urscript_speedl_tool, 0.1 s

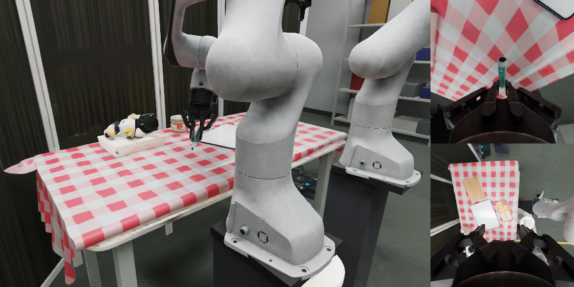R 269 -90 1085, -2 100 4, 63 4 -78, 85. L -65 288 888, -14 92 -36, 98 9 -15, 14. Camera 378, 0 33 94, 100 0 0

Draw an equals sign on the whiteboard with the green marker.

speedl(in_tool([0.000, 0.000, 0.000, 0.00, 0.00, 0.00]), a=5) # right
rq_move(0) # right
speedl(in_tool([0.099, 0.026, -0.066, -0.05, 0.44, -0.60]), a=5) # left
rq_move(253) # left
